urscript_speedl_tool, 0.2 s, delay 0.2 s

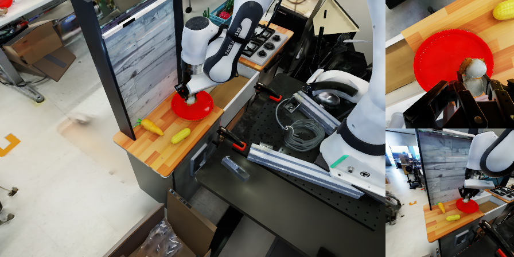R -5 784 737, -7 100 7, -88 -3 -48, 33. Camera 877, 1 80 60, 100 -1 0

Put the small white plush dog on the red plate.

speedl(in_tool([-0.017, -0.020, 0.056, -0.01, 0.00, 0.02]), a=5)
rq_move(255)
